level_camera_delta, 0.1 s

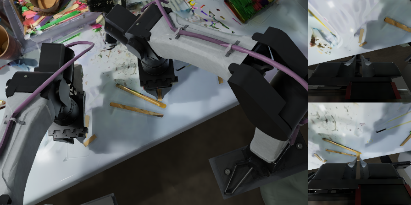R -22 804 227, 1 100 -3, 99 -1 11, 8. L -206 787 121, 0 100 -2, 100 0 7, 18. Camera 853, -4 97 24, 100 4 0

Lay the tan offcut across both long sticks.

R457503489502551499492 L497504491500487500499
